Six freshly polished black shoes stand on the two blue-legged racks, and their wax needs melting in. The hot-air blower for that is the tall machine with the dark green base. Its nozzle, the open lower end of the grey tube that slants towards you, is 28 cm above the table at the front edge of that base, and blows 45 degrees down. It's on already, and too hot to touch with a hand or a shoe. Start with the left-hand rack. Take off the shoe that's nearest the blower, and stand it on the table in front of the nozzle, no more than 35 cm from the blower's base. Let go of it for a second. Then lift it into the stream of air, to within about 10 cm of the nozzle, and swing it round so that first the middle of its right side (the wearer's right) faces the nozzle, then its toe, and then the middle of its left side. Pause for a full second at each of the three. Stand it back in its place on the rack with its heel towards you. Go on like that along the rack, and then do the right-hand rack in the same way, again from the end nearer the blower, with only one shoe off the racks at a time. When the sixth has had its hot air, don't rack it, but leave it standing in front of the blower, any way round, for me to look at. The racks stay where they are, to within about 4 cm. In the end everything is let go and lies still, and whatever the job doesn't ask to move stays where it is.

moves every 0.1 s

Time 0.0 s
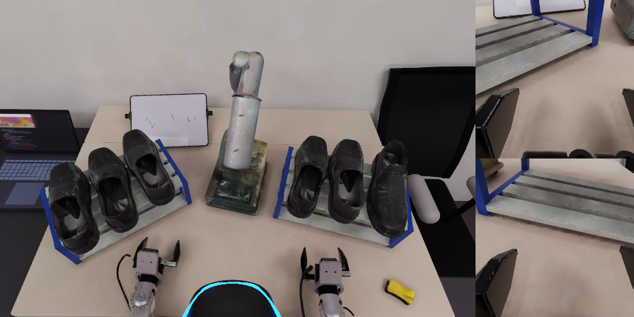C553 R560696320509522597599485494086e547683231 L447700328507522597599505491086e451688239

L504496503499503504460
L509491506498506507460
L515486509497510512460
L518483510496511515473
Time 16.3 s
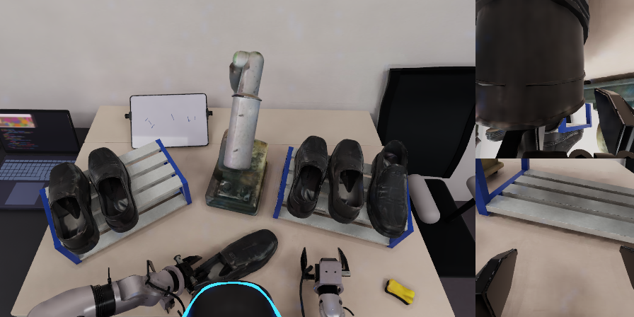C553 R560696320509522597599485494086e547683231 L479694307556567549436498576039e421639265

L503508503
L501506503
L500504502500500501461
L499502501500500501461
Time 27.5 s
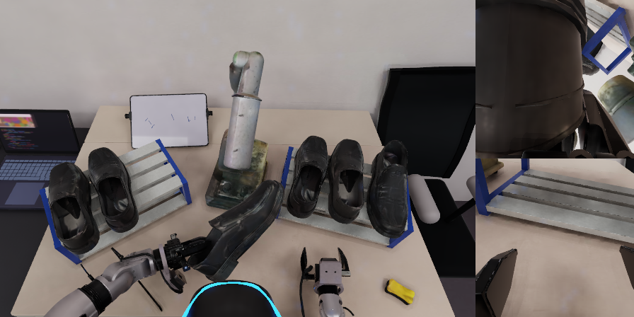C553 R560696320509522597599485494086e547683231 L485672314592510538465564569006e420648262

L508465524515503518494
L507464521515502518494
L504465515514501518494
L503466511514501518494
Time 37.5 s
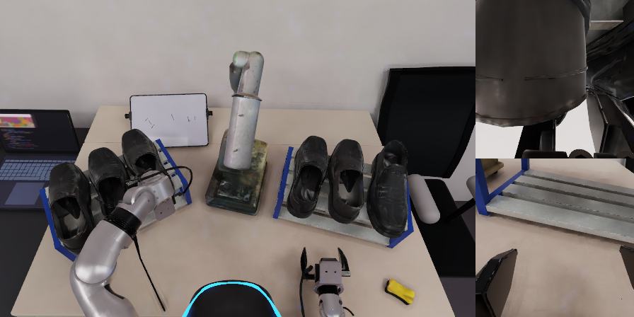C553 R560696320509522597599485494086e547683231 L437661354453565560419495442024e439628286

L501475488497499499500
L496476477497500499500
L492480468497502499500
L493487468497503500500
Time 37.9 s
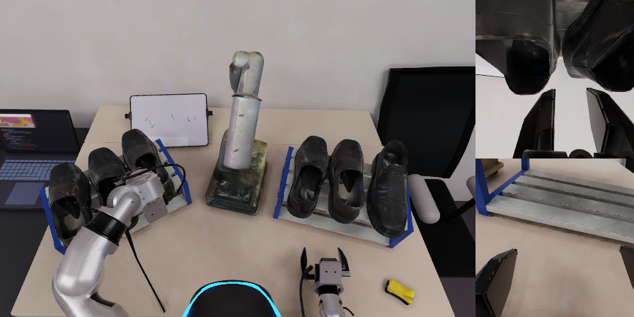C553 R560696320509522597599485494086e547683231 L434650346453566559419496441025e434624280

L492495469497505500500
L487501468497506500500
L484503470497505500500
L489504475497506501500
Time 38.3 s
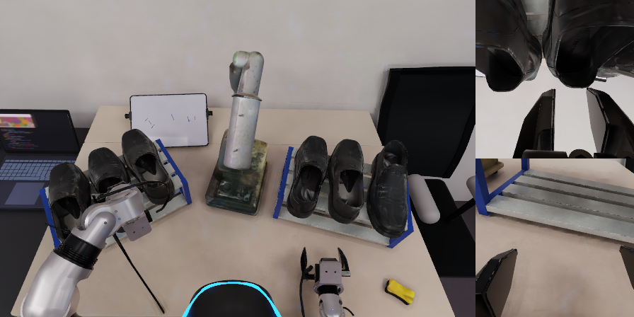C553 R560696320509522597599485494086e547683231 L428649335457567561417496445025e427624270

L490505480498505501500
L489506482498504501500
L492505487498504501500
L493505489498503501500
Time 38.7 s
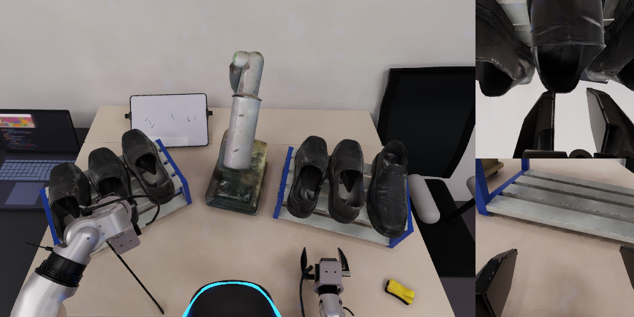C553 R560696320509522597599485494086e547683231 L425650329459567562415496448025e424625263

L493504491
L494504492
L495504493498502501500
L494504493
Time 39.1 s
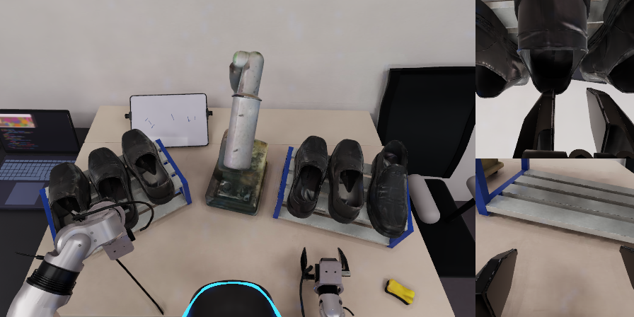C553 R560696320509522597599485494086e547683231 L423650327460567562414496449025e423626260

L494504493
L495504495499502501500
L498504497
L499504498
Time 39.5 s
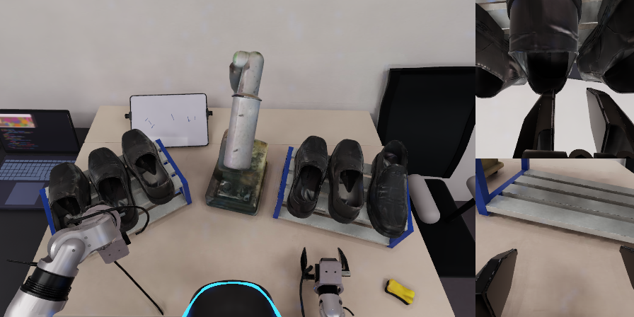C553 R560696320509522597599485494086e547683231 L421650326461567563413497450025e422626258

L500504498
L499504498
L499504499
L499503499
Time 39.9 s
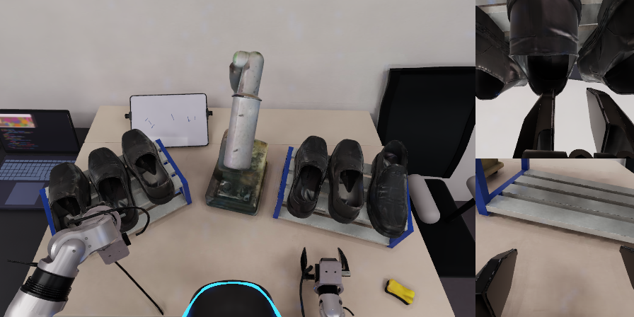C553 R560696320509522597599485494086e547683231 L421651326461567563413496451025e422626258

L500502499
hold
hold
hold
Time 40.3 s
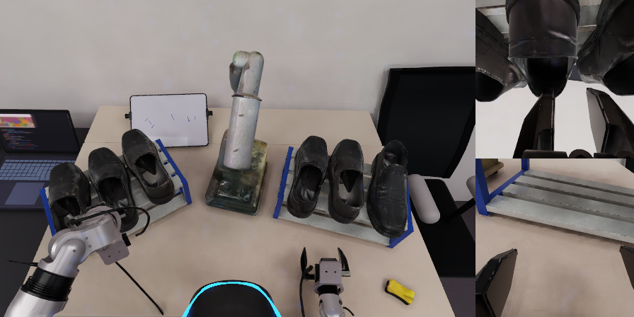C553 R560696320509522597599485494086e547683231 L421651325461568563413495451025e422626258

hold
L495511507
L491519512
L490518512
L491514511
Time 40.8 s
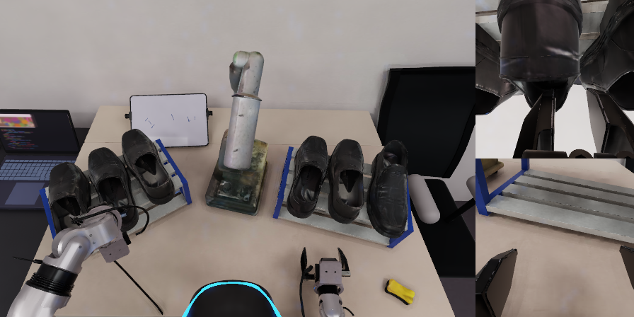C553 R560696320509522597599485494086e547683231 L419656328462568562413495451025e422627259

L492513510
L492513509
L492510507
L494508506
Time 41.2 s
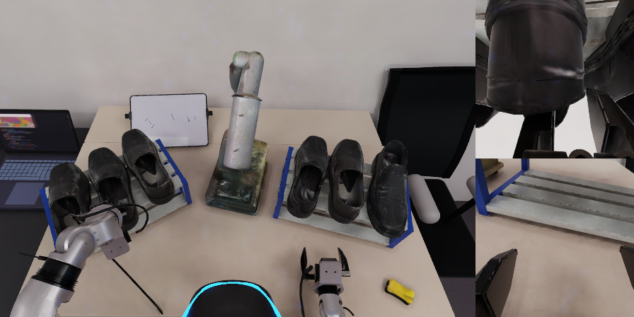C553 R560696320509522597599485494086e547683231 L418661331462568562413495451025e422628261

L494507505
L495507505
L495507505
L495507504
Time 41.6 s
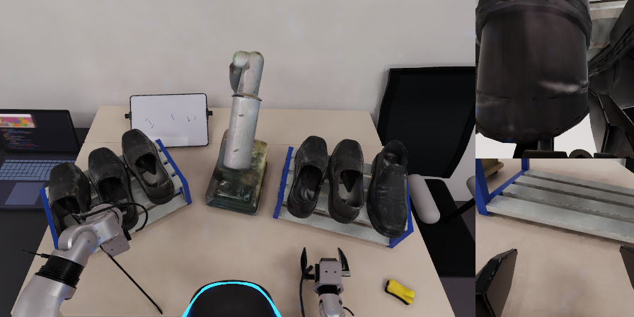C553 R560696320509522597599485494086e547683231 L416663333461568563413496451025e423628262

L495506503
L496504501499499500475
L497502500499499500475
L499502499499500500488
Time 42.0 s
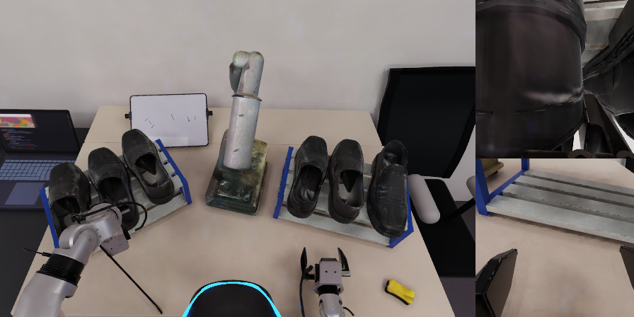C553 R560696320509522597599485494086e547683231 L415664334460568562413495450007e423628263

L500501500500501500494
L500501500500500500494
L500501500500501500494
hold
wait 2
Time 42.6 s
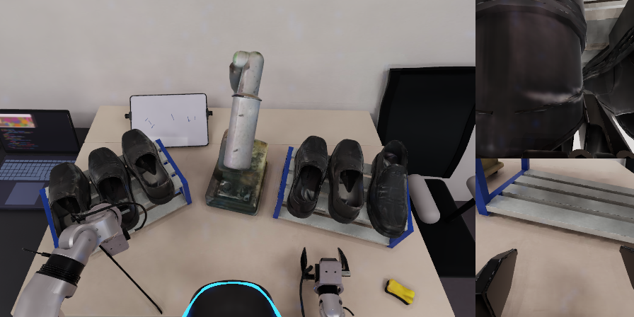C553 R560696320509522597599485494086e547683231 L415664334461567562413495451007e423628263

hold
L501486499
L501471498502500500494
L503452492508502500494
L505439488515503500494
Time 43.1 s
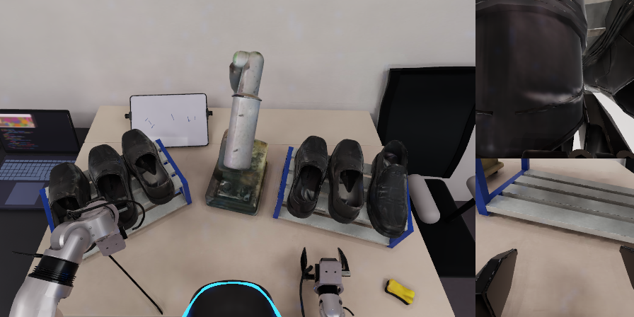C553 R560696320509522597599485494086e547683231 L416655332462566565412496453007e423627261

L508442483516509502494
L516452482513516504494
L522463483510520506494
L525468485508521508494
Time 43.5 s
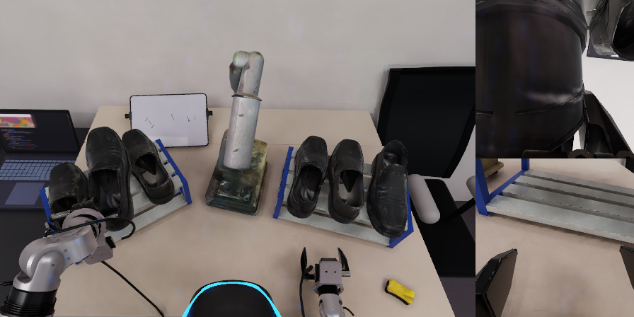C553 R560696320509522597599485494086e547683231 L421641325473556578405497469007e421627252

L527477487506521509494
L529482487504521509494
L529488486503520509494
L528490485503519510494
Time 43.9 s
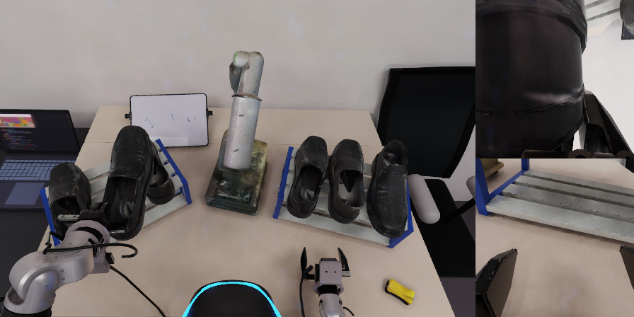C553 R560696320509522597599485494086e547683231 L430637321487553584401489492007e421628250

L529494482503519511494
L530495481502519511494
L532497478502518511494
L534498477503518511494
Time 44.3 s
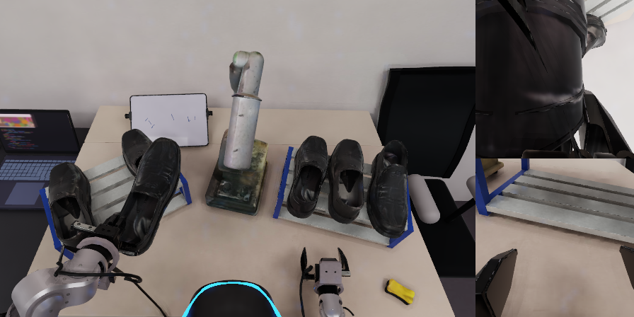C553 R560696320509522597599485494086e547683231 L440637314501552585404476515007e421629247

L523497484503512507494
L520505483499511506494
L518512481496510505494
L519513481496510504494
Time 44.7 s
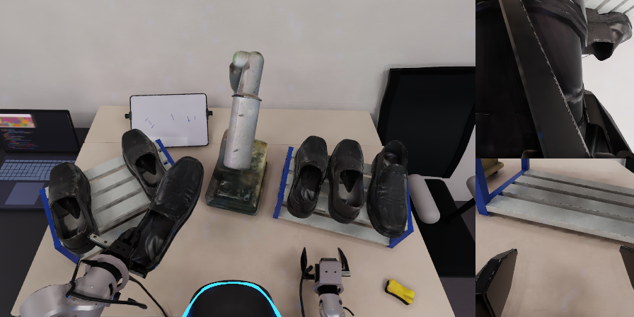C553 R560696320509522597599485494086e547683231 L449639307510555583411468531007e421630245

L523517491493511504494
L525519500490511503494
L531522510487513502494
L531521516488513500494
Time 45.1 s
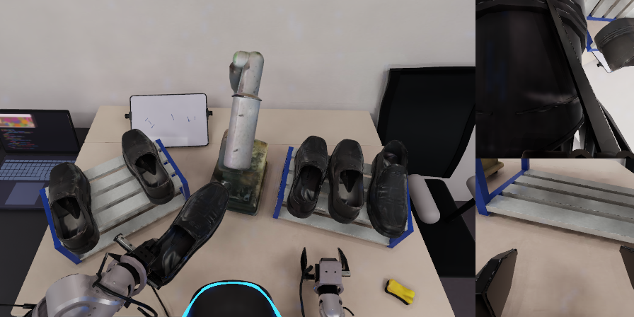C553 R560696320509522597599485494086e547683231 L460648304521569569421470554007e421627251

L523512518493508499494
L520513517495507497494
L523517514495508496494
L524519513495509496494
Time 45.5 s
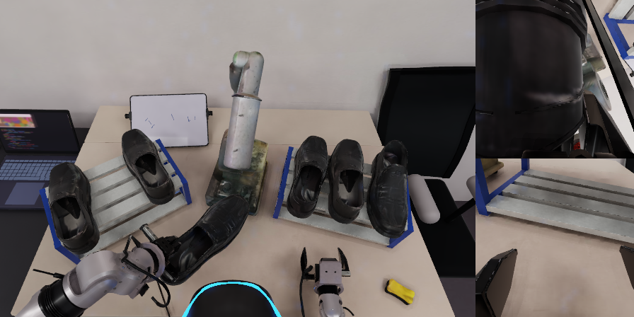C553 R560696320509522597599485494086e547683231 L468656308530576557429478567007e423624259

L524520509497510495494e502508517
L523524506498510493494e500512514
L524523503500511493494
L525518504504511491494
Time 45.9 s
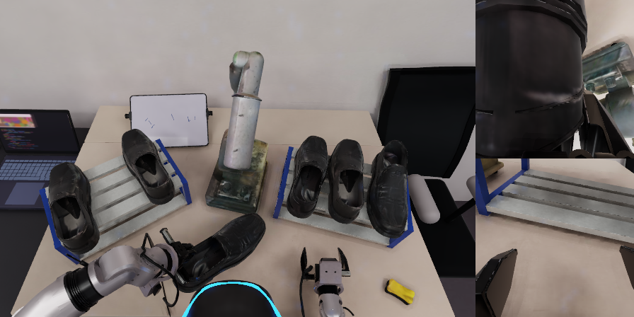C553 R560696320509522597599485494086e547683231 L476668307541579545437489577007e423628264

L521523502503509490494
L517528499501509491494
L513529499502507491494
L509530500503504491494
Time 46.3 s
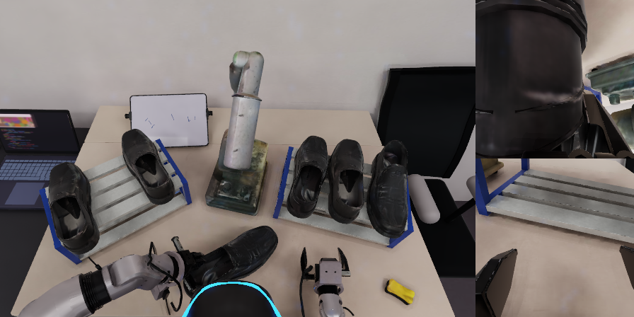C553 R560696320509522597599485494086e547683231 L480679306551576539443496582007e423632266

L505525500504502492494
L500519500506500493494
L497513501507498493494
L495512500507497494494
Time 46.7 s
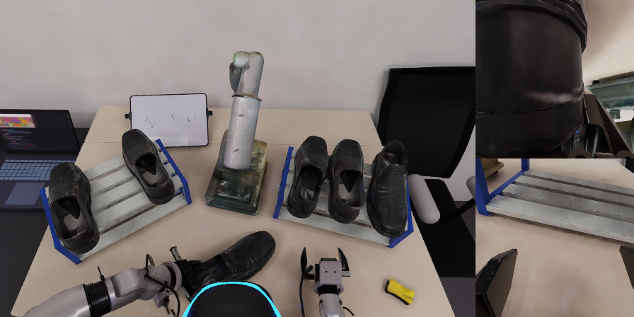C553 R560696320509522597599485494086e547683231 L479690305556572541442499581007e421636263

L498507500506498495494
L501504502505499496494
L502503502504500497494
L502504503503500498494
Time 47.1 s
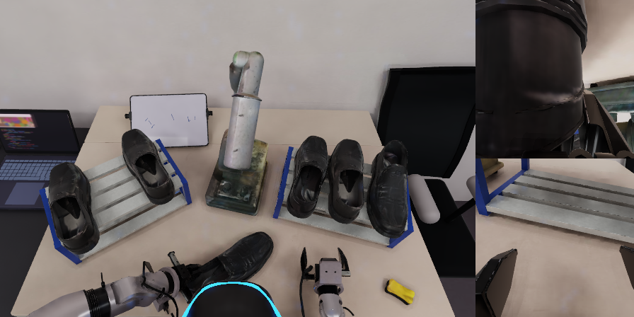C553 R560696320509522597599485494086e547683231 L478694304557570544440498580007e420638262

L503504502503500498494
L504503502503500498494
L503504501
L502504500
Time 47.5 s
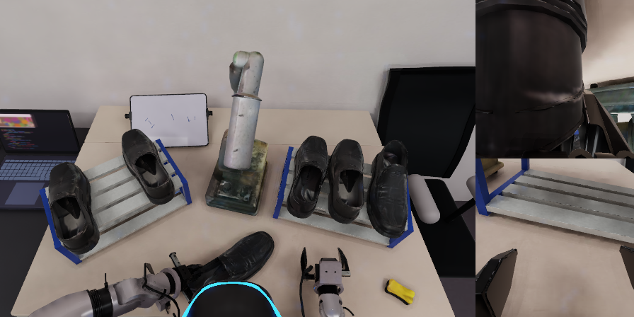C553 R560696320509522597599485494086e547683231 L478696305558568545440497580007e421640263

L501502500
hold
hold
hold
L499498498500500500533
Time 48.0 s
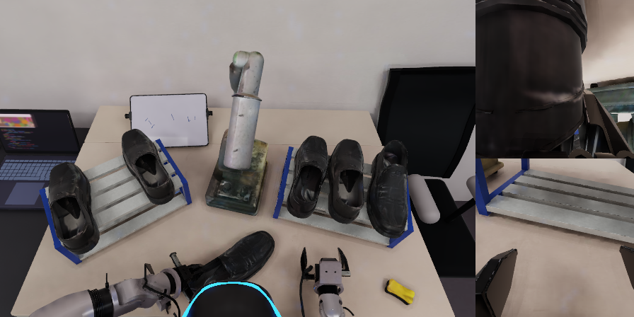C553 R560696320509522597599485494086e547683231 L479696305558567546440497580011e421640263

L498495497499500500533
L497492496499500500524
L497492495499500500505
L498491496
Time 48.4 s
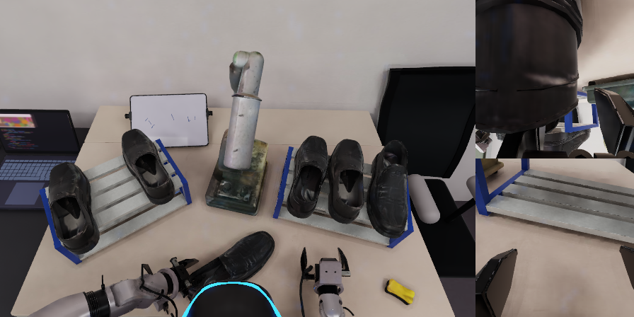C553 R560696320509522597599485494086e547683231 L477694304558567546440497580038e420638261

L498491496
L499494497
L500497498
L501499498
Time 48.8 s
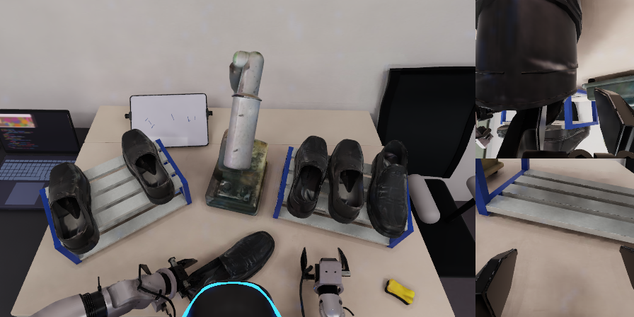C553 R560696320509522597599485494086e547683231 L477692304558567546440497580038e420637260

hold
hold
hold
hold
hold
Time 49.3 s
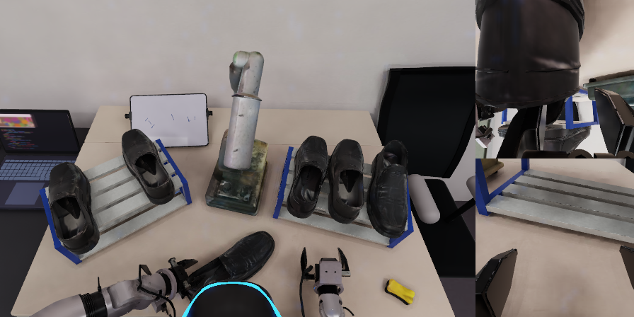C553 R560696320509522597599485494086e547683231 L477692303558567546440497580038e420637260

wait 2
L501504501
L501507502
L501509502
L499507502
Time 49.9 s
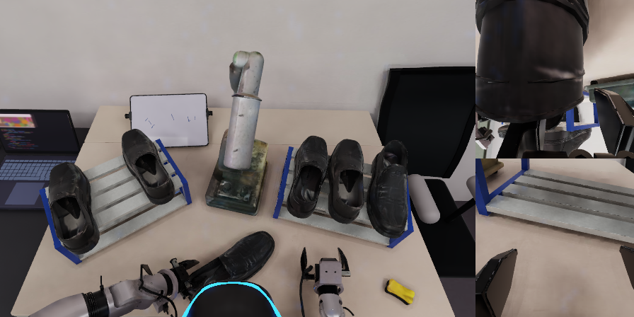C553 R560696320509522597599485494086e547683231 L478694303559567545440498580038e420638261

L501507502
L502507503
L503508503
L501507503
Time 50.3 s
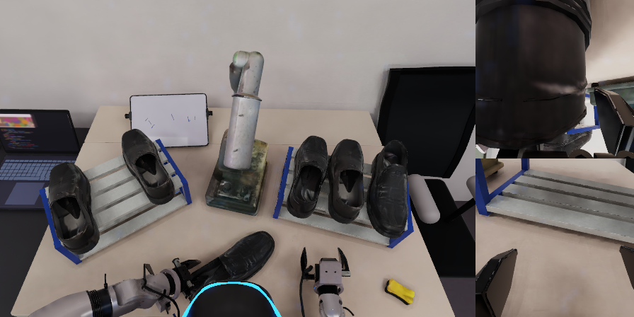C553 R560696320509522597599485494086e547683231 L479696304559567545440498580038e420640263

L500504502501500501462
L499502501501500501462
L499502500500500500476
L499502499500500500494
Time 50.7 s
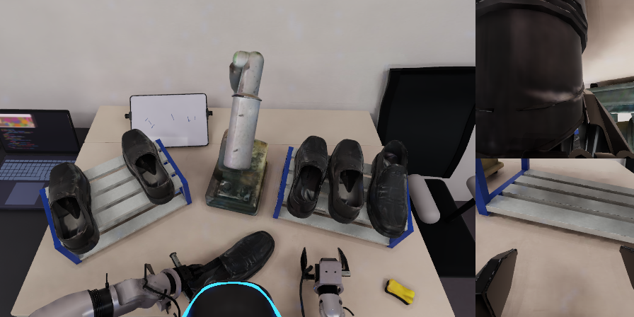C553 R560696320509522597599485494086e547683231 L479696305558567546440497580007e421640263

L499502499499500500494
L499502499500500500494
hold
hold
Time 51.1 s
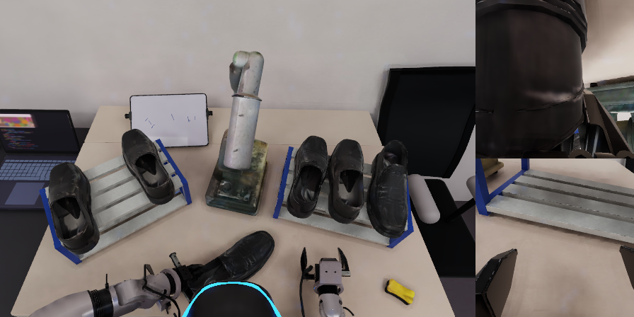C553 R560696320509522597599485494086e547683231 L479696305558567546440497580007e421640263

hold
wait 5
L501488499498500499494
L503475499497499498494
L510469497492498493494
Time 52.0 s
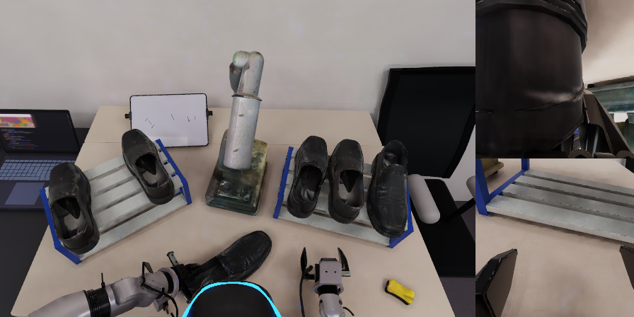C553 R560696320509522597599485494086e547683231 L477693304557569545439499579007e420638262

L522469497489497486494
L523478493485495485494
L518486492483493488494
L515488491482492490494
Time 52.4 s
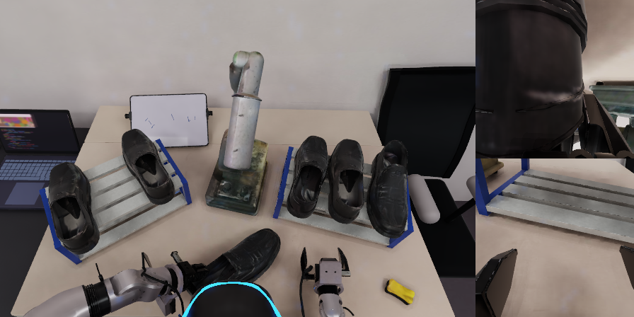C553 R560696320509522597599485494086e547683231 L483688301563569536435521573007e421636263

L515486491482491490494
L514484493482490490494
L514484493482490491494
L513484495482489491494
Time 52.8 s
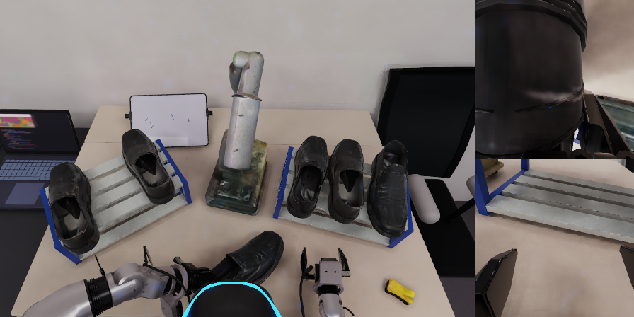C553 R560696320509522597599485494086e547683231 L487685297565571527430542558007e422636265

L512483497482489491494
L511482499481489491494
L512481500481490491494
L510480502480490491494
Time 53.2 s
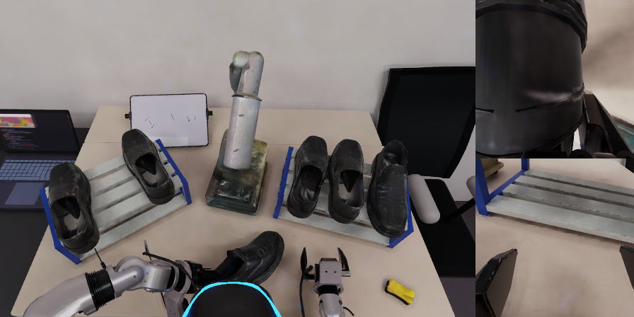C553 R560696320509522597599485494086e547683231 L489682296566572520427556539007e423635267

L509480504480490491494
L505479506480490490494
L503479505480490490494
L499478507481490489494
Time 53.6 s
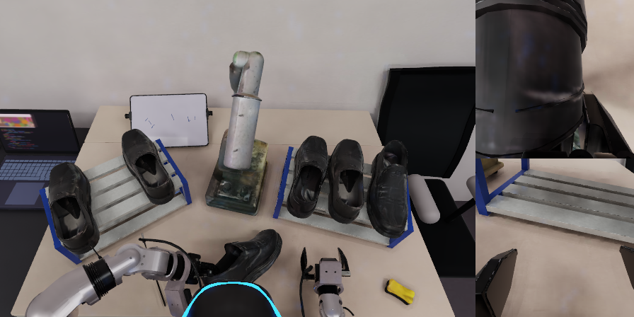C553 R560696320509522597599485494086e547683231 L490677297569571511428568515007e423634269

L497477508482490488494
L494476510483490486494
L492474512484489485494
L492473513485489483494
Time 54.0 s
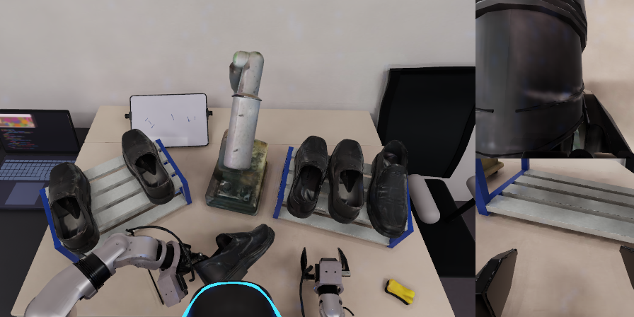C553 R560696320509522597599485494086e547683231 L486672300576564505437576488007e423634268

L492473514486489481494e498506497
L495474515488490479494e499508500
L497472518491490478494
L502469520493491477494
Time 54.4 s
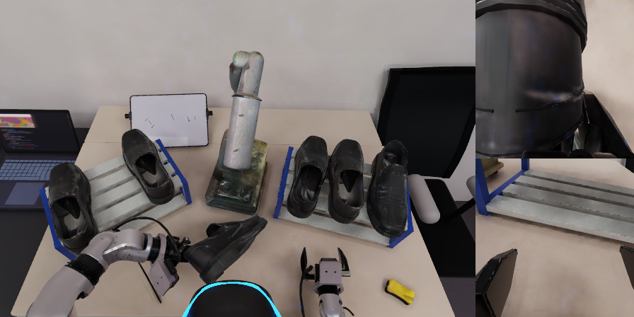C553 R560696320509522597599485494086e547683231 L483668304586551506454582467007e423637268

L503473519493492478494
L503479515495494483494
L502480513497495484494
L503480512498495485494
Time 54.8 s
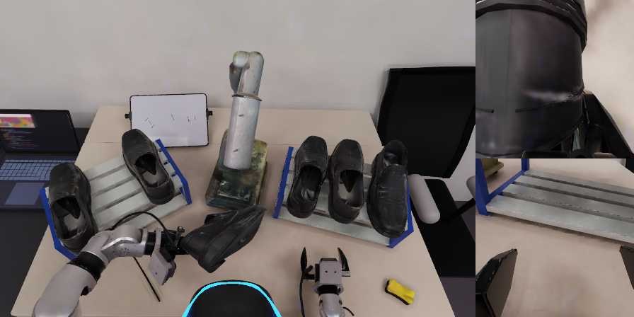C553 R560696320509522597599485494086e547683231 L482666309592539509469584456007e423639270

L504480512498495485494
L504481510500496488494
L504481510500497488494
L503481510499496487494
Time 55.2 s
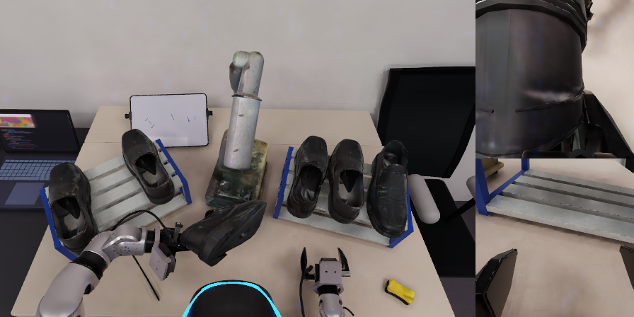C553 R560696320509522597599485494086e547683231 L483665311594533511476584452007e424640271

L503481511499496486494
L502482508501497489494
L503482506503499492494
L502482504503499494494
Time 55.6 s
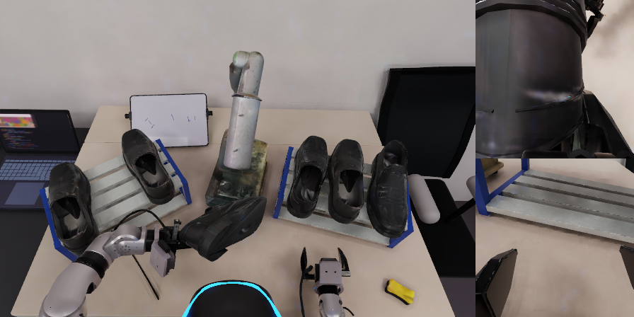C553 R560696320509522597599485494086e547683231 L483665313595527513484584448007e424641272

L502483504503499494494
L503483503503499494494
L503483503504499494494
L502485503503500495494
